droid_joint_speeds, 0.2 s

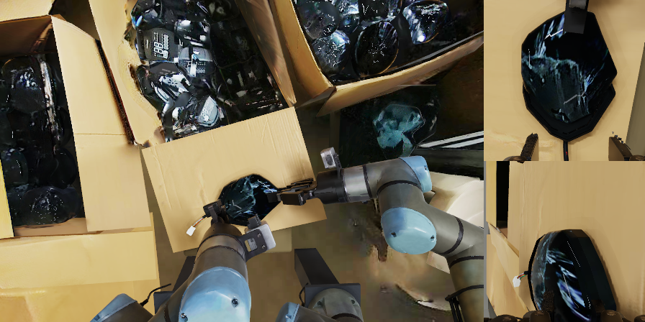R joints 64 -76 127 -89 -47 120, 375 -52 276, -19 87 -46, 10 -45 -89, 30. L joints 45 -106 126 -110 -90 -154, 339 68 367, -1 1 -100, -94 -33 0, 59. Camera 532 28 944, -10 0 -99, -4 -100 1

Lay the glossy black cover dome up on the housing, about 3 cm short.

[-0.01, 0.02, 0.01, -0.03, 0.00, -0.02, 0.66, 0.02, -0.01, 0.09, -0.08, 0.00, 0.02, 0.33]
